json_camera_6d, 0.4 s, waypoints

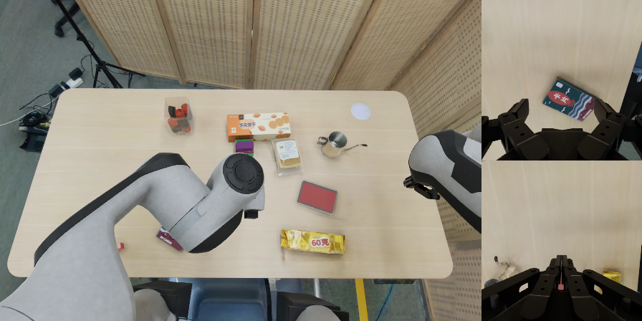R 453 58 689, -2 36 93, -10 93 -36, 1. L -75 125 701, -25 32 91, -1 94 -34, 85. Camera 872, 1 -37 -93
{"right": {"position": [0.453, 0.058, 0.689], "rotation": [0.994, 0.103, -0.021, -0.104, 0.926, -0.363], "gripper": 0.001}, "left": {"position": [-0.075, 0.125, 0.701], "rotation": [0.969, 0.089, 0.229, -0.007, 0.942, -0.335], "gripper": 0.085}}

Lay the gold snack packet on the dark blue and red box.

{"right": {"position": [0.454, 0.067, 0.676], "rotation": [0.996, 0.089, -0.027, -0.093, 0.921, -0.378], "gripper": 0.000}, "left": {"position": [-0.001, 0.149, 0.718], "rotation": [0.966, 0.105, 0.234, -0.013, 0.931, -0.364], "gripper": 0.085}}
